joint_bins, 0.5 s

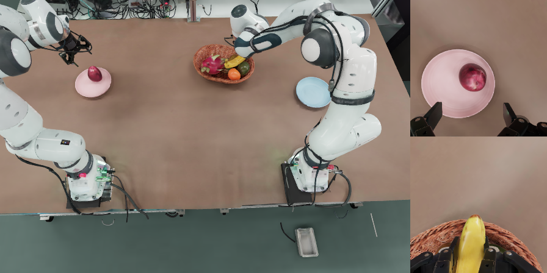R joints 16 34 11 -102 -32 133 99, 608 -274 81, 14 -24 -96, -76 -65 5, 34. L joints -10 6 15 -130 -12 138 -33, 533 568 168, 3 -11 -99, 76 -65 10, 85. Camera -301 -8 1137, 37 -2 -93, -4 -100 1

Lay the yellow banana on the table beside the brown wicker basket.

123 109 131 120 135 120 119 1 128 128 128 127 128 129 127 255
